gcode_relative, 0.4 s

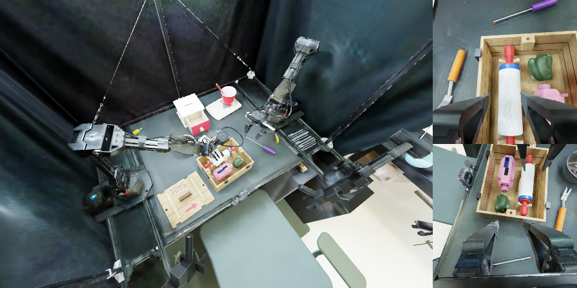R -126 -147 159, -18 66 -73, 97 26 0, 40. L -100 10 123, 12 -57 -81, -99 -8 -9, 39. Camera -434 216 837, 45 -26 -85, -50 -87 0

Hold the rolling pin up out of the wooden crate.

T1 G91 G1 X0.0 Y0.0 Z0.0 A0.0 B0.0 C0.0 S41.6
T2 G91 G1 X-1.5 Y3.0 Z-13.1 A0.4 B0.0 C-0.1 S52.4
